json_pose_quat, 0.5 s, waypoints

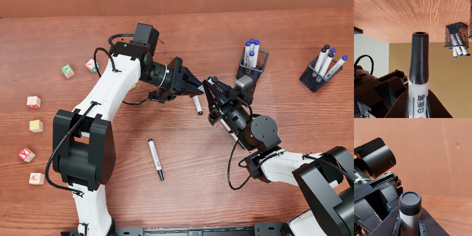R 368 -37 223, 81 58 12, 58 -75 -31, 14. L 373 -14 189, -16 -89 -43, 98 -18 0, 14. Camera 29 32 896, 35 2 -94, -3 -100 -3
{"right": {"position": [0.368, -0.037, 0.223], "rotation": [0.337, -0.655, -0.101, -0.669], "gripper": 0.014}, "left": {"position": [0.373, -0.014, 0.189], "rotation": [0.341, 0.650, 0.543, -0.408], "gripper": 0.014}}

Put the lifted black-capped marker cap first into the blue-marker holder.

{"right": {"rotation": [0.338, -0.656, -0.100, -0.668], "gripper": 0.009}, "left": {"position": [0.373, -0.012, 0.193], "rotation": [0.344, 0.651, 0.540, -0.407], "gripper": 0.041}}
